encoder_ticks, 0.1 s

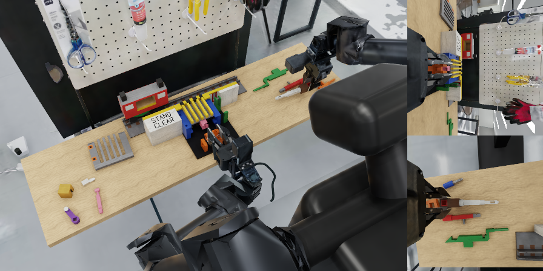R joints -63 -49 85 -68 3 21 64, 520 -388 141, 3 0 -100, 100 -4 3, 22. L joints -25 25 -81 -90 33 -17 69, 455 28 202, 100 1 -6, 1 -100 0, 23. Camera -75 335 1080, 50 -26 -83, -45 -89 0
1333,1493,3014,1273,2077,2284,2773,22,1767,2336,1131,1019,2419,1854,2839,23

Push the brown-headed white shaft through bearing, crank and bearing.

1343,1460,3007,1128,2083,2390,2739,0,1767,2336,1131,1019,2419,1854,2839,0
